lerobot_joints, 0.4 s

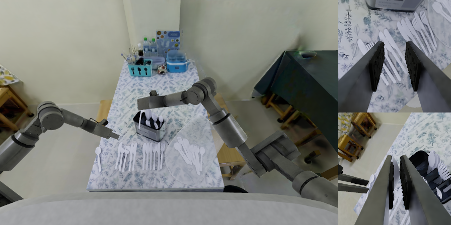R joints 150 -100 -125 -69 39 71 22, 580 120 321, 46 63 -63, 50 -76 -40, 6. L joints -108 -67 125 -114 -43 84 -18, 499 274 183, 21 -47 -86, -50 -80 32, 24. Torso joints 359. Base. Head 0 49. Camera 61 2 868, 66 0 -76, 0 -100 0
{"right_j1.pos": 149.7, "right_j2.pos": -99.5, "right_j3.pos": -125.3, "right_j4.pos": -69.2, "right_j5.pos": 38.8, "right_j6.pos": 71.2, "right_j7.pos": 22.1, "right_grip.pos": 7, "left_j1.pos": -108.0, "left_j2.pos": -66.9, "left_j3.pos": 125.0, "left_j4.pos": -113.9, "left_j5.pos": -42.8, "left_j6.pos": 83.7, "left_j7.pos": -18.1, "left_grip.pos": 25, "t1.pos": 359.2, "forward.pos": 0.0, "left.pos": 0.0, "turn_left.pos": 0.0, "pan.pos": 0.0, "tilt.pos": 48.6}

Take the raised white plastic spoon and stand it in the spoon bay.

{"right_j1.pos": 151.7, "right_j2.pos": -94.6, "right_j3.pos": -129.9, "right_j4.pos": -77.4, "right_j5.pos": 35.1, "right_j6.pos": 72.1, "right_j7.pos": 8.6, "right_grip.pos": 3, "left_j1.pos": -106.3, "left_j2.pos": -69.9, "left_j3.pos": 126.9, "left_j4.pos": -112.8, "left_j5.pos": -29.9, "left_j6.pos": 97.3, "left_j7.pos": -44.2, "left_grip.pos": 25, "t1.pos": 359.2, "forward.pos": 0.0, "left.pos": 0.0, "turn_left.pos": 0.1, "pan.pos": 0.0, "tilt.pos": 48.6}
